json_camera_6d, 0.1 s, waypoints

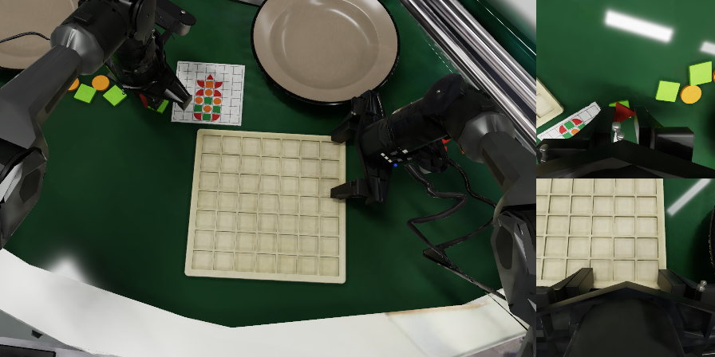R 105 -22 922, -55 29 78, 3 -93 36, 76. L -177 -122 916, -4 31 95, -83 -54 15, 19. Camera 865, 5 -36 -93
{"right": {"position": [0.105, -0.022, 0.922], "rotation": [-0.835, -0.223, -0.504, 0.029, -0.931, 0.364], "gripper": 0.076}, "left": {"position": [-0.177, -0.122, 0.916], "rotation": [-0.559, 0.780, -0.280, -0.828, -0.541, 0.147], "gripper": 0.019}}

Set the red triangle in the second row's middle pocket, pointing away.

{"right": {"position": [0.106, -0.008, 0.934], "rotation": [-0.840, -0.240, -0.486, 0.027, -0.914, 0.404], "gripper": 0.076}, "left": {"position": [-0.174, -0.122, 0.917], "rotation": [-0.435, 0.847, -0.306, -0.900, -0.421, 0.115], "gripper": 0.005}}
